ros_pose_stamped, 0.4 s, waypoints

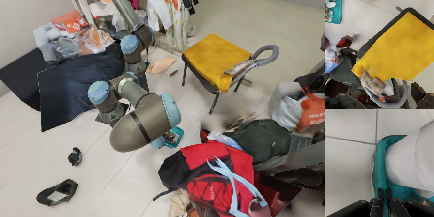R 296 -207 83, -11 36 -93, 31 90 31, 7. L 382 257 774, 48 0 -88, 2 100 1, 88. Camera 473 -548 1157, -19 48 -86, 96 28 -5
right_pose: {position: {x: 0.2955, y: -0.2075, z: 0.0831}, orientation: {x: -0.143, y: -0.971, z: -0.172, w: 0.084}}
right_gripper: {position: 0.0072}
left_pose: {position: {x: 0.3818, y: 0.2568, z: 0.7744}, orientation: {x: 0.012, y: 0.969, z: 0.003, w: 0.249}}
left_gripper: {position: 0.0876}

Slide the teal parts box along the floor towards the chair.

right_pose: {position: {x: 0.3001, y: -0.2047, z: 0.0836}, orientation: {x: -0.143, y: -0.971, z: -0.173, w: 0.083}}
right_gripper: {position: 0.0001}
